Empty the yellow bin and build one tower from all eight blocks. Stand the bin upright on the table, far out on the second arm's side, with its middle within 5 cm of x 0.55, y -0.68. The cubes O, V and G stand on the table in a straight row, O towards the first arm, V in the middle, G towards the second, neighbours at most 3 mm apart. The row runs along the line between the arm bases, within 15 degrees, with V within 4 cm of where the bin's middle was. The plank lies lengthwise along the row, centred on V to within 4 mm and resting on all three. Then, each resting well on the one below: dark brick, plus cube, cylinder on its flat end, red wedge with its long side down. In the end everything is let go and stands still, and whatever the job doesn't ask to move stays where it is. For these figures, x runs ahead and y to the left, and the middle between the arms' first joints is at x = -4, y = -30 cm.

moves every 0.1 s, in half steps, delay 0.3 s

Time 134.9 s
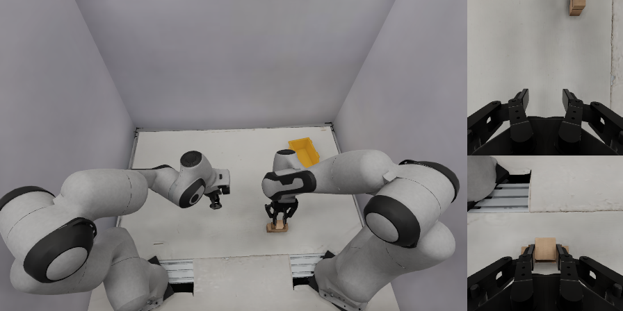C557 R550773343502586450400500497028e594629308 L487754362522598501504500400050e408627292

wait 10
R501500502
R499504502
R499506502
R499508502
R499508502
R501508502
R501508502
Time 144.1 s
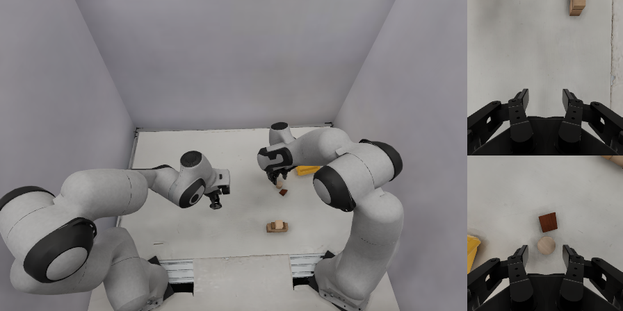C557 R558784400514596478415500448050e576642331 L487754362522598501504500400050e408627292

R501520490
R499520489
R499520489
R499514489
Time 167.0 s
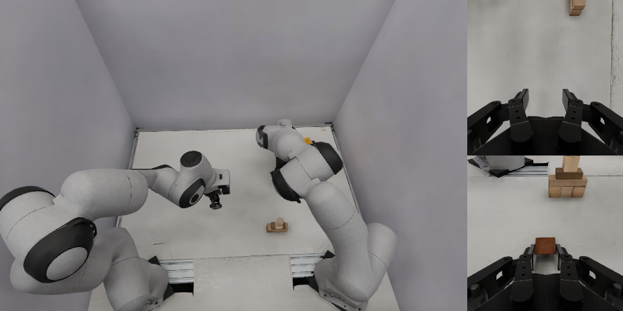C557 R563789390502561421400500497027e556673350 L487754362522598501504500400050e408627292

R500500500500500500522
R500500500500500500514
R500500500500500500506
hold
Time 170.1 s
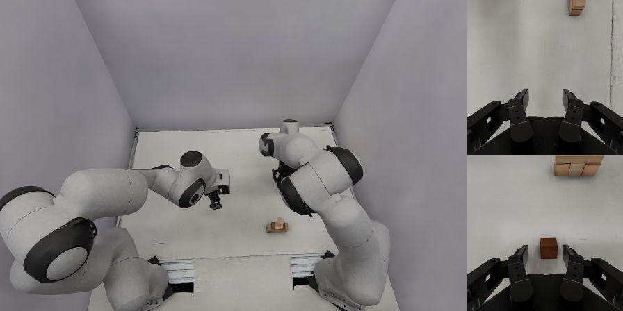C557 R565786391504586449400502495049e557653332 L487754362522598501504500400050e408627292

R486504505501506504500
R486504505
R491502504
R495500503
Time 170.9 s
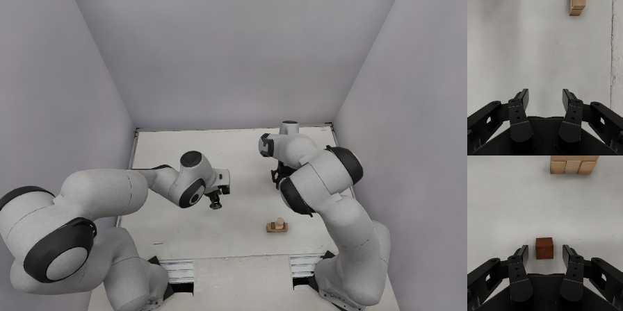C557 R563787391502586450400500497049e557653332 L487754362522598501504500400050e408627292

hold
hold
hold
hold
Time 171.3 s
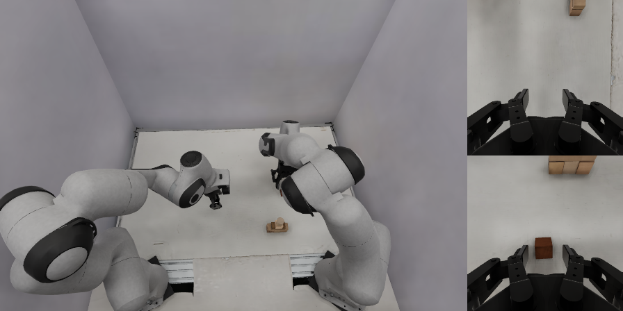C557 R563787391501586450400499498049e558653333 L487754362522598501504500400050e408627292

hold
R505508497501496498500
R506514493
R504520491
R507520489
R509522488501494498500
R512524487
R512526485501494498500
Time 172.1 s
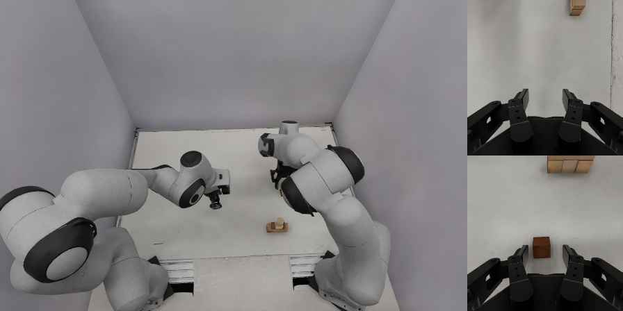C557 R562787391501587450400499497049e558653333 L487754362522598501504500400050e408627292

R512522487
R509518490
R508514492
R508510494
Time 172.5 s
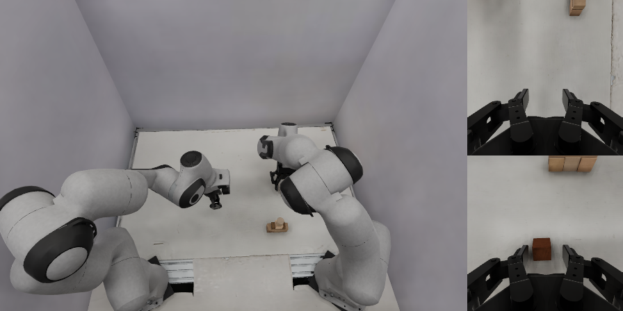C557 R562789390502587450400500496049e557654333 L487754362522598501504500400050e408627292

R508510494
R508510494
R507508496
R505506495
R502504499
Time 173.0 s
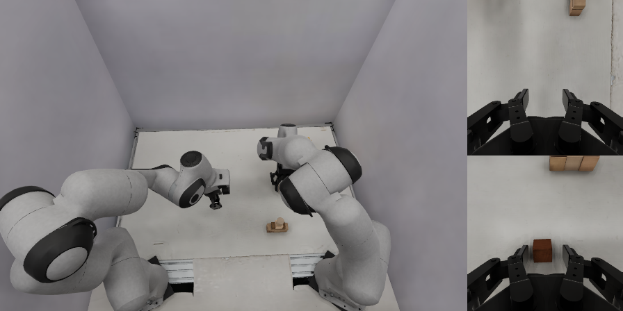C557 R562790390503587450400501496049e557654333 L487754362522598501504500400050e408627292

hold
hold
hold
R501496502
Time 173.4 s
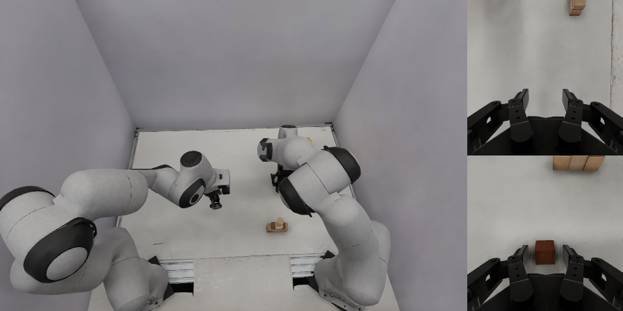C557 R563791389503587450400501494049e556654333 L487754362522598501504500400050e408627292

hold
hold
hold
hold
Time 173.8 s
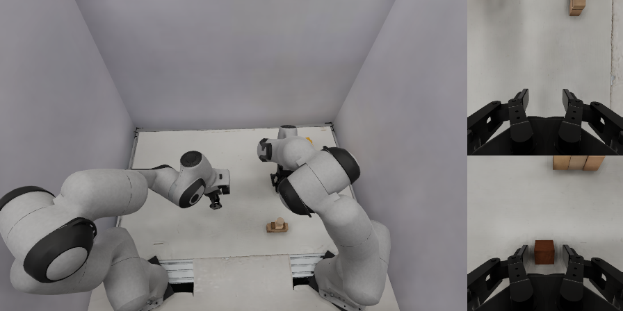C557 R563791389503587450400501494049e556655333 L487754362522598501504500400050e408627292

hold
R499500498498500501460
R499500498498500501460
R499500498498500499460
R501500498498500499463
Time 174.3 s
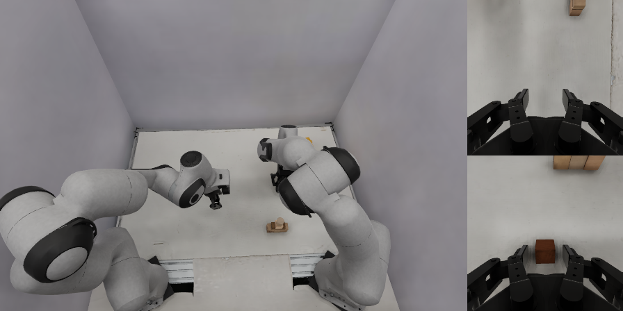C557 R563791389503587451400501494048e556655333 L487754362522598501504500400050e408627292

R501500498498500499472
R501500498498500499473
R501500498498500499473
hold
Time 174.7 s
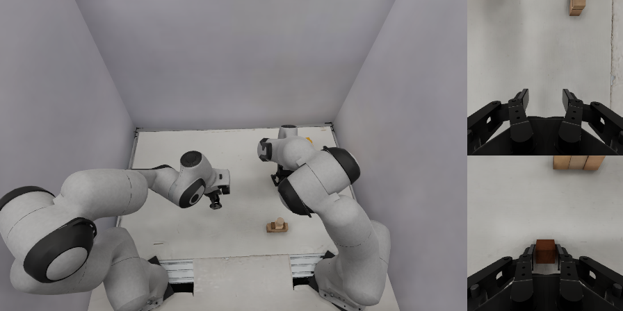C557 R563791389503587451400500494028e556655333 L487754362522598501504500400050e408627292

hold
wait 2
R500478500
R500458500
R496424491500496500490
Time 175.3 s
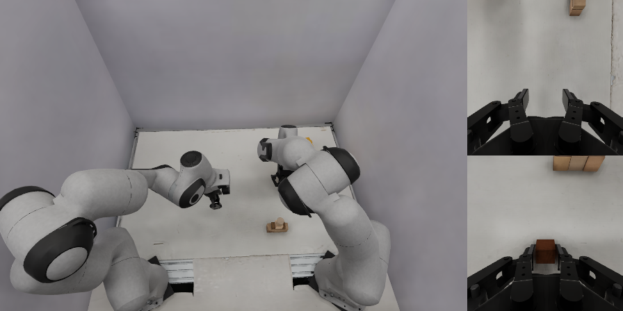C557 R563791389503587450400500494027e556655332 L487754362522598501504500400050e408627292

R493392480502492501490
R484364459502486501490
R477350438501484502490
R470356409501480502490
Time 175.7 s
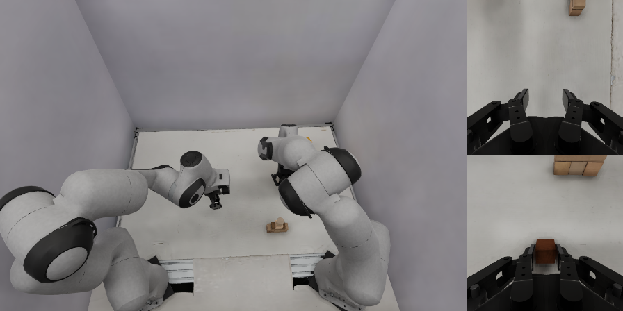C557 R564788389504586449400501493027e557653331 L487754362522598501504500400050e408627292

R469366389501476504490
R469398380500474506490
R470424378500472508490
R473444383500472508490
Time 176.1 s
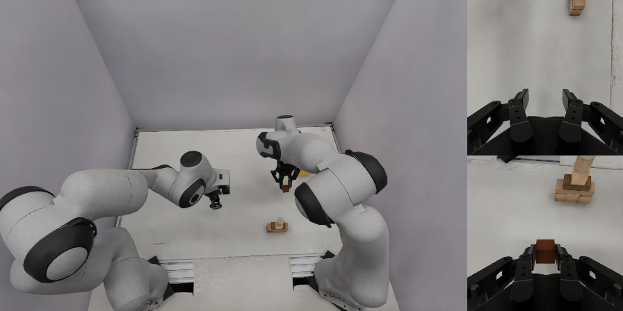C557 R561769384512586450402503482027e566642321 L487754362522598501504500400050e408627292

R476456386500472508490
R475462388500472506490
R473466390502470507490
R472476395502470507490
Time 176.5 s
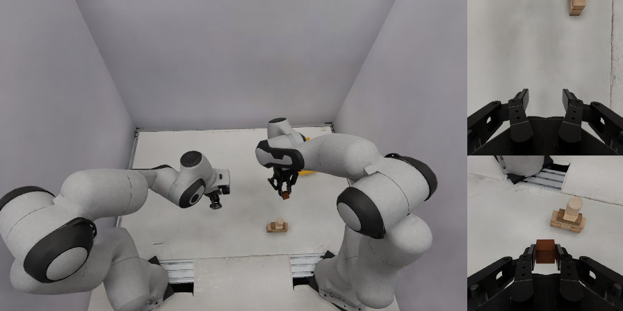C557 R557757369519586452406503467027e585632312 L487754362522598501504500400050e408627292

R473484404502472507490e590496480
R480490418503476505490e569498483
R489494439505482503490
R496506460506488502490
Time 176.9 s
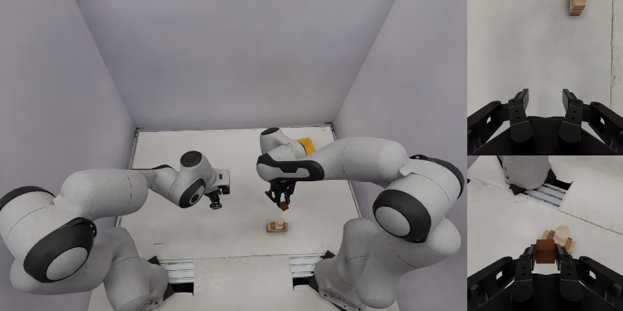C557 R553754355525585454411501453027e600629310 L487754362522598501504500400050e408627292

R499512473507492504490
R501518482507494504490
R497516487507496504490
R496518493509496504490
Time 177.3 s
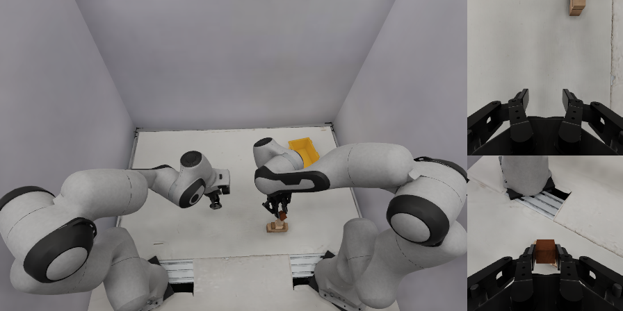C557 R550754346529585455416500445027e604629309 L487754362522598501504500400050e408627292

R494520498509496504490
R494524500509496504490
R494526500509496504490
R493528502507496504490
